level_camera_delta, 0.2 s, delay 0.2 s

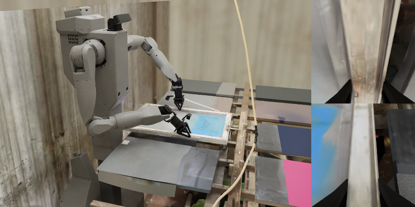R 212 828 1690, 72 66 -22, -29 0 -96, 37. L 192 827 2162, 15 99 -4, 29 0 96, 37. Camera 873, 0 34 94, 100 0 0

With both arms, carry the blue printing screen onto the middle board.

R505509498499501498463 L510513494499500498463
